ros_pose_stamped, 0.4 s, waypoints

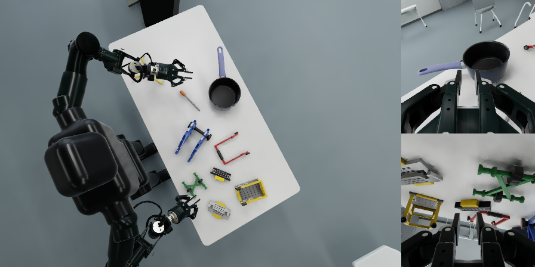R 248 -306 90, 77 10 -63, -24 96 -15, 24. L 500 239 197, 82 -45 -35, -54 -81 -24, 24. Camera 320 -207 1512, 7 13 -99, 88 -47 0
right_pose: {position: {x: 0.2477, y: -0.3063, z: 0.0899}, orientation: {x: -0.142, y: 0.891, z: -0.014, w: 0.431}}
right_gripper: {position: 0.0238}
left_pose: {position: {x: 0.4999, y: 0.2389, z: 0.1974}, orientation: {x: 0.764, y: -0.304, z: 0.565, w: 0.069}}
left_gripper: {position: 0.0237}

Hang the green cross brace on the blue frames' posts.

right_pose: {position: {x: 0.1993, y: -0.2601, z: 0.0744}, orientation: {x: -0.086, y: 0.903, z: 0.041, w: 0.418}}
right_gripper: {position: 0.0235}
left_pose: {position: {x: 0.5354, y: 0.2919, z: 0.2178}, orientation: {x: 0.758, y: -0.259, z: 0.598, w: 0.010}}
